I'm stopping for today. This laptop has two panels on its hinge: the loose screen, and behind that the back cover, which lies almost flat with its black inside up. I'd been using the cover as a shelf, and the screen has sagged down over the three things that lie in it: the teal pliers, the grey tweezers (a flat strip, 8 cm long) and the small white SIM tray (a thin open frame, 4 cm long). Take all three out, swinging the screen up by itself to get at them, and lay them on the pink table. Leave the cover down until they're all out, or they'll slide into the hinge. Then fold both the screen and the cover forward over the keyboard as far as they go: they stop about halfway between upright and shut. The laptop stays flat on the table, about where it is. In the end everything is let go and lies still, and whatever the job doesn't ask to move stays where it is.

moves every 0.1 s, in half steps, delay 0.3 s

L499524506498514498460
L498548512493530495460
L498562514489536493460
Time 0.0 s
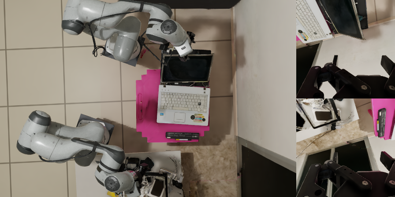C591 R506909142544588485534499594087e371865208 L567909310543589483534501594088e423866352

L496558513491534493460
L498554514493534495460
L498556516493534495460
L498556516491534495460
L500554514493534495467
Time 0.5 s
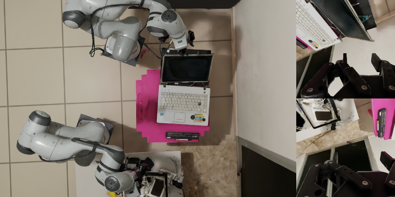C591 R506909142544588485534499594087e371865208 L566922314539585466560504580044e424869360

L500556516493534495477
L500558514493534495487
L500556516491534495500
L500554516491534495500
L501556518493534495500
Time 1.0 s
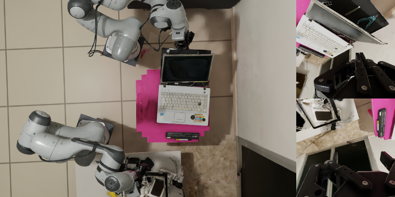C591 R506909142544588485534499594087e371865208 L565937317529581449583506556000e429870370

L498556516493534495500
L499556518493534495500
L501556518493534495500
L502534512496520499500e538512537
L501530510496516499500e535514533
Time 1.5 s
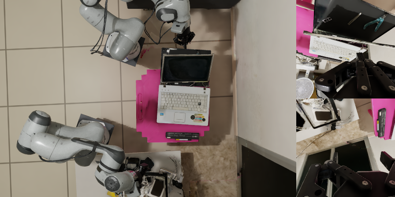C591 R506909142544588485534499594087e371865208 L564952321515576436596504527000e440870380

L495530511495520497500
L498536512494522499500
L503520508500512500500
L503516506500510500500
L497518507500510498500
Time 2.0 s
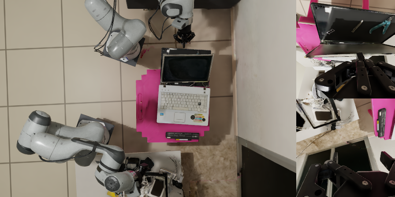C591 R506909142544588485534499594087e371865208 L563961324504572431600502508000e449872388

L497520507498512498500
L503516504498510498500
L501514504498508500500
L499516508498508498500
L499514506500510498500
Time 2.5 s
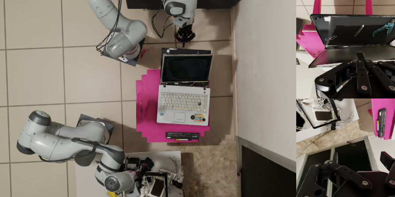C591 R506909142544588485534499594087e371865208 L564965325499571430600501499000e455873391

L501510504500506500500
L500504500
hold
Le497508505
Le497508505
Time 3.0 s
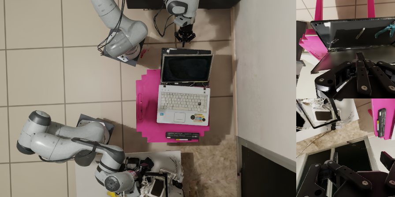C591 R506909142544588485534499594087e371865208 L564968326495571430600500493000e458874393

hold
hold
hold
hold
L499516476
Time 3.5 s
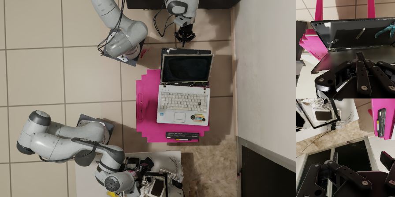C591 R506909142544588485534499594087e371865208 L563968326495571430600500493000e459875394

L497532450
L500538445
L503514451
L502492455
L497470454
L498456460
L499438454502500500500
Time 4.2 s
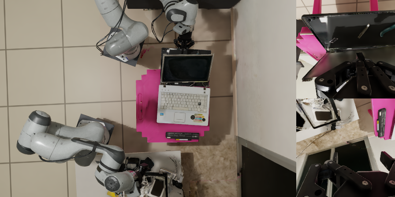C591 R506909142544588485534499594087e371865208 L562972314495571430600500493000e463875395

L496424432504500499500e490498497
L496426416514500498500
L495432412520500497500
L496450416520500499500
L497462422516498500500
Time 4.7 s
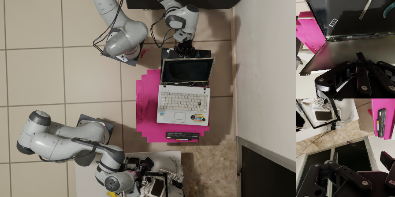C591 R506909142544588485534499594087e371865208 L562958301495576435600500493000e463871392

L499472434512498500500
L496474432512500498500
L497478426514500500500
L497480424514500500500
L497488424514500500500
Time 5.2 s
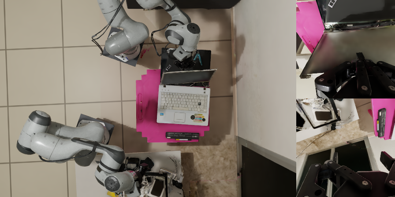C591 R506909142544588485534499594087e371865208 L560949284496586448600500493000e471862386

L497492426514500498500
L498496430514500498500
L497502426516498500500
L497506426516500500500
L496508428514500498500
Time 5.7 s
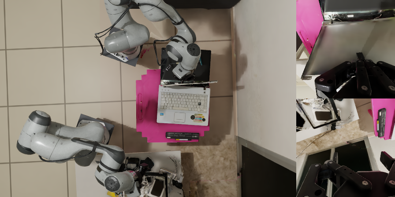C591 R506909142544588485534499594087e371865208 L559946266497592462600500493000e482851373

L496514428514500498500
L496520430514500498500
L496522432516500500500
L497530434516498500500
L497534438514498500500
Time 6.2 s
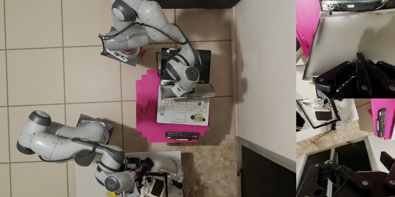C591 R506909142544588485534499594087e371865208 L558950250499597476600500493000e491842352

L498534442514500500500
L499532450510500499500
L501528462
L500522470502500500500
L501518476
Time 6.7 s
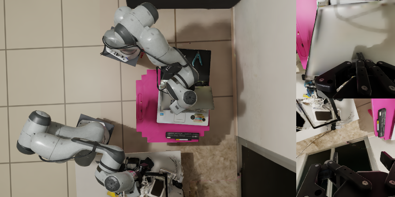C591 R506909142544588485534499594087e371865208 L557959235499600490600500493000e494838328

L501510482
L502508486
L500508486
L500512484
L499514482
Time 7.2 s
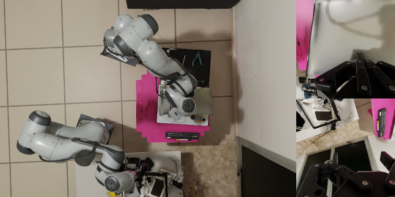C591 R506909142544588485534499594087e371865208 L557962231499600492600500493000e493839317

L500512484
L500510484
L500508488
L500506488
L500506488
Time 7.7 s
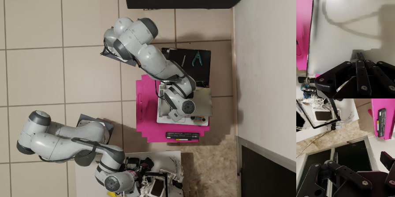C591 R506909142544588485534499594087e371865208 L556965229499600492600500493000e493839314

L500506488
L500506488
L500506488
L500506488
L500506488
L500506488
L500506488
L500506488
L500506488
L500506488
L500506488
L510500517500500500540
L520492544502500500540
L528484567504502499540
L514482544502502500540
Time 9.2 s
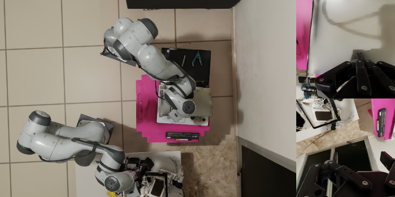C591 R506909142544588485534499594087e371865208 L557965229499600492600501493003e493839315

L514494540502500500540
L519504550504500499538
L530500566502500502528
L518494544500502502519
L516504538502502502509
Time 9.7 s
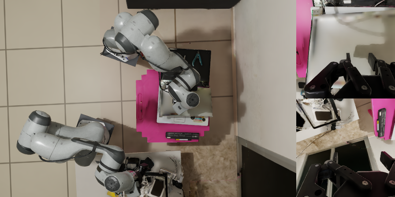C591 R506909142544588485534499594087e371865208 L563964243499600496600501493051e495839323

L519516546
L531520564504502501500
L520512542
L517510534502500500500
L523516545504500499500
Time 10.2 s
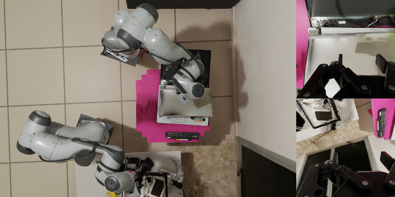C591 R506909142544588485534499594087e371865208 L569966259497600498600503492070e496839328

L534522566
L522514539502502500500
L517514534
L525518545504502501500
L533522564
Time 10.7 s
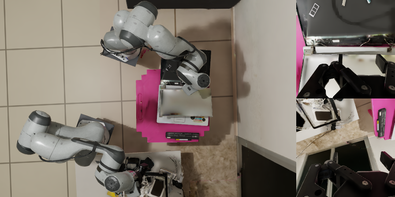C591 R506909142544588485534499594087e371865208 L574969271496600500600504492070e497839329

L523512537
L519514534502502500500
L525520545
L535522562504500499500
L523512537
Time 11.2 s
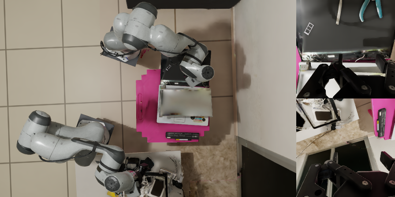C591 R506909142544588485534499594087e371865208 L579973282495600503599505491070e498839326

L521512535502500502500
L525516547502502502500
L533520560504502499500
L523512535
L518512526502500500500
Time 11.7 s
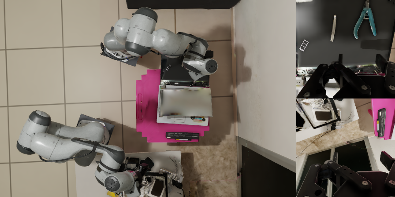C591 R506909142544588485534499594087e371865208 L586978297494600506599507491070e500840320

L518510526
L518510528e516508486
L515506520500502500500e514506496
L513504518
L510504513
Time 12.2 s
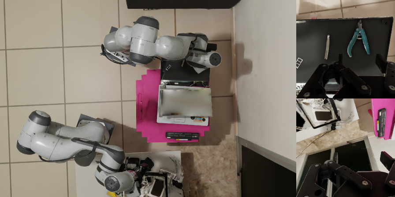C591 R506909142544588485534499594087e371865208 L590982306494599508599507491070e503842312

L509506507
L511504508502500500500
L510504511
L509504509
L507502505
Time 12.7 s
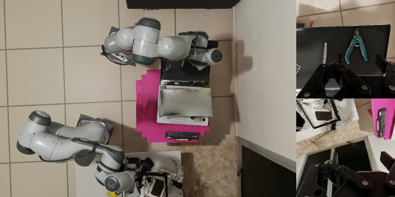C591 R506909142544588485534499594087e371865208 L592983310494599509599507490070e505843311

L506500501
L504500497
hold
hold
hold
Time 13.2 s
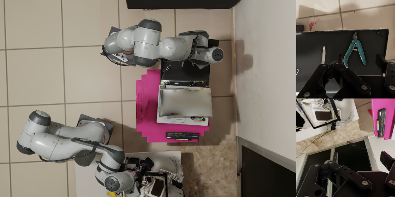C591 R506909142544588485534499594087e371865208 L593984312493599509599507490070e506844309

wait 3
L496522503
L495540507
L493548509
L496536503
L498514500
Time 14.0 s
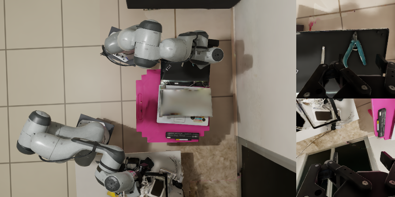C591 R506909142544588485534499594087e371865208 L593988312493599509599508490070e508845307

L498512502
L498514500
L498518502
L498516502
L498514500
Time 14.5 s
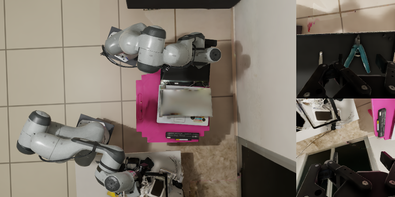C591 R506909142544588485534499594087e371865208 L592993313493599509599507490070e511848303

L498514500
L500516500
L500508500
hold
hold
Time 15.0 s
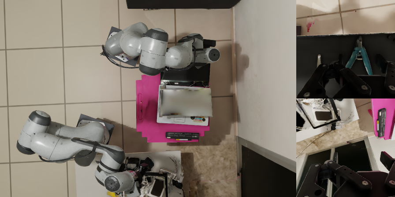C591 R506909142544588485534499594087e371865208 L592998313494599509599507490070e514850300

hold
hold
L500498500500500500460
L498500500500500500460
L498500500500500500460
L498500500500500500460
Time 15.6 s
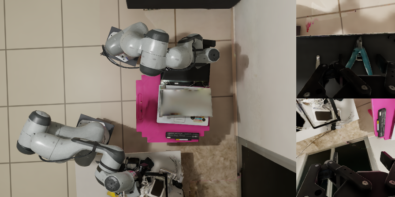C591 R506909142544588485534499594087e371865208 L592998313494599509599507490068e514850300

L500500500500500500460
L500500500500500500460
L500500500500500500460
L498456498500500500460
L495410495
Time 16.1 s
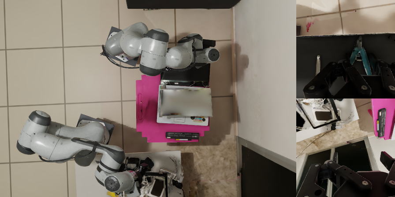C591 R506909142544588485534499594087e371865208 L592998313494599509599507490045e512849302

L466406477498492500490
L441440466500484500490
L433478457502484498490
L443486458502484498490
L447490465500484498490
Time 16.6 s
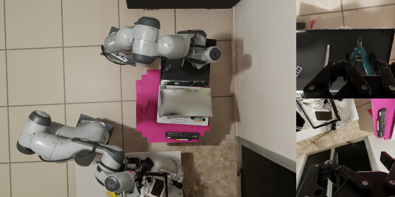C591 R506909142544588485534499594087e371865208 L586983309493599508600507496045e503842317

L469494478500490498490
L468494474500490498490
L459492469500486498490
L439490454500486498490
L465494479500492498490
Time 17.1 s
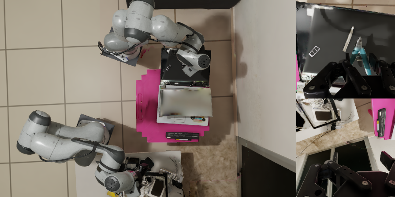C591 R506909142544588485534499594087e371865208 L574980301494600507599506508045e496839337

L469494480500490498490
L459492467500486498490
L439490454500484498490
L466492477500490498490
L469492478500492498490
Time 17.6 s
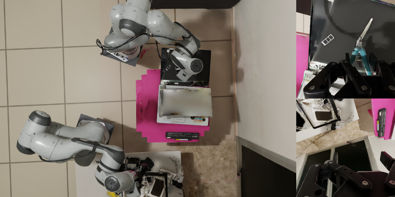C591 R506909142544588485534499594087e371865208 L561979291494600506598504519045e493840344

L457492470500486500490
L439490456500484498490
L466494475500490498490
L466494477500490500490
L457492468500486500490
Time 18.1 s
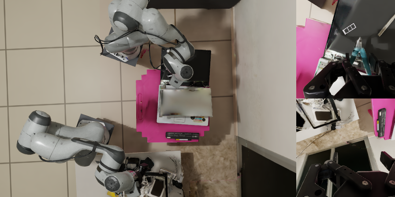C591 R506909142544588485534499594087e371865208 L549977282495600505595503531045e489840348

L439488454500484498490
L464494473500490498490
L466494477498490500490
L457492466498486500490
L437490452498486498490
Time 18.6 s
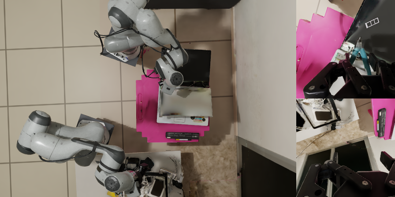C591 R506909142544588485534499594087e371865208 L539975274496600505592502540045e486840350

L464494473500490498490
L468494476500490500490
L457492468498486500490
L437490452500484498490
L462494471500490498490
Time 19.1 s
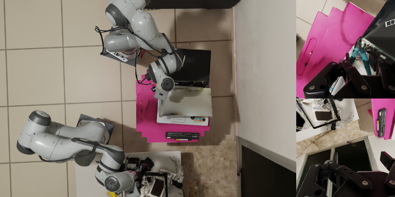C591 R506909142544588485534499594087e371865208 L529974267496600503587502550044e485840351

L470496472500490498490
L460496463498482500490
L442494448500482498490
L465498469500490498490
L477500465500490498490
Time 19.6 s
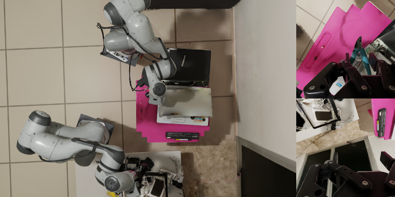C591 R506909142544588485534499594087e371865208 L516972258498600502579501561044e484840349

L469502454498486500490
L455504440500486500490
L464510434500488500490
L477512435500492500490
L476516433500494500490
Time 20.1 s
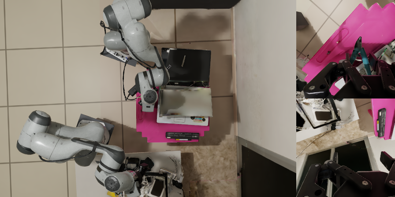C591 R506909142544588485534499594087e371865208 L506972246499600501572500570044e484838340

L482510456
L490512457500496500490
L494514446498492500490
L489524425500492500490
L489518451
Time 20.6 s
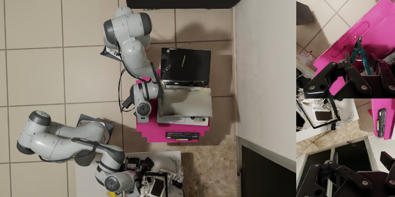C591 R506909142544588485534499594087e371865208 L501974233499600501568500573044e484838323

L496514456500496500490
L499512450498492500490
L496524428500492500490
L493520451
L506516457
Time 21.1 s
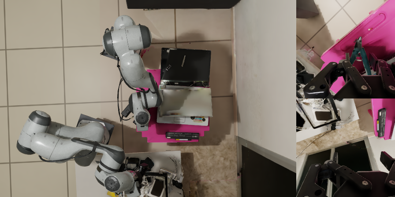C591 R506909142544588485534499594087e371865208 L500979219500600500564500577044e484840309

L520514453498498500490
L527526432
L512522454
L514528468
L520536471
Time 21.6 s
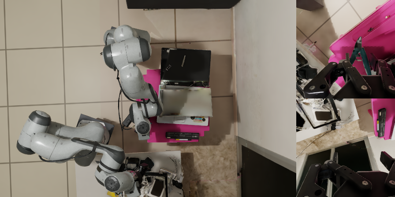C591 R506909142544588485534499594087e371865208 L503984205501600500562500578044e484844296

L529552460
L516536469
L502526488
L500526498
L504538499e515516478
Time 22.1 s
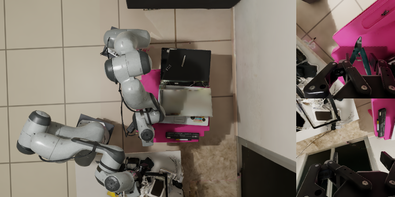C591 R506909142544588485534499594087e371865208 L508994197501600501562499578044e485851283

L503532495e515516480
L503520495
L499514496
L499518496
L501518496
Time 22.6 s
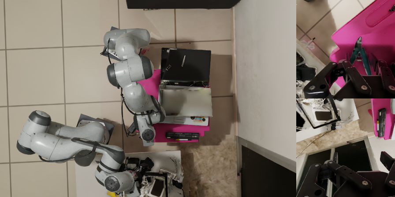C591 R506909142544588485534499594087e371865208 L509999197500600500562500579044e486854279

L501516496
L499516496
L499510496
L499504496
hold
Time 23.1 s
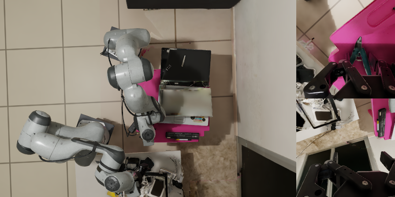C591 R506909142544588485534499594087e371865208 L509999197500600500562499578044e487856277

hold
hold
hold
L500502500500498500514
L500500500500498500512
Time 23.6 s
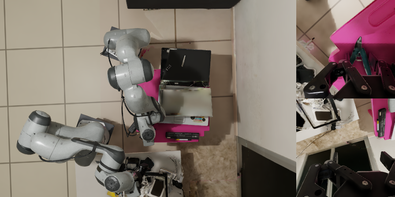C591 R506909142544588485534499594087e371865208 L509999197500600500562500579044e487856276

L496452501500500500512
L490404501500500500506
L470386531502506500500
L455410555502514500500
L461458568502516500500
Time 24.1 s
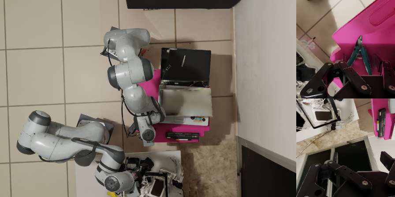C591 R506909142544588485534499594087e371865208 L508995195500600499562501579056e486853281

L477476568500514502500
L486484571500514502500
L490490544500508500500
L502494544500510500500
L518500554500514500500
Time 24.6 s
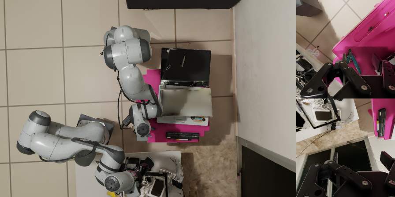C591 R506909142544588485534499594087e371865208 L500981211498600501572500569056e484842300

L521498576500514502500
L513494551498508500500
L513498547500510500500
L518502556500514500500
L527498575500514502500
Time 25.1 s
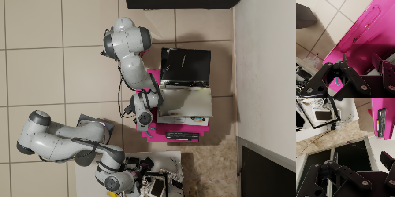C591 R506909142544588485534499594087e371865208 L502980223497600501578501562056e484839311

L517494550500508500500
L516498544500508500500
L524502553502512500500
L535500572500512502500
L523496549498508500500
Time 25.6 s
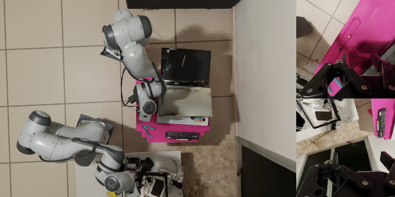C591 R506909142544588485534499594087e371865208 L507979237497600502585501553056e485837323

L522500541500510500500
L531504548502516502500
L544502564500518502500
L526498543498512502500
L526500539500512500500e491502521
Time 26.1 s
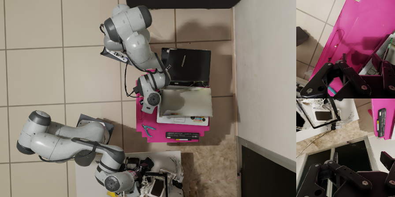C591 R506909142544588485534499594087e371865208 L515980251496600504591502542056e485837332

L538504543502518502500
L553504557502518502500
L532502538500512502500
L529500534500512500500
L538502541502516502500
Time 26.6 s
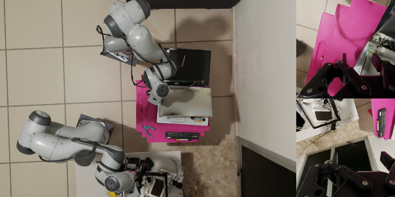C591 R506909142544588485534499594087e371865208 L525980263495600504596504529056e484838338

L554502555500516502500
L533500534500512502500
L531502532500512500500
L538504541502516502500
L554504555500516502500
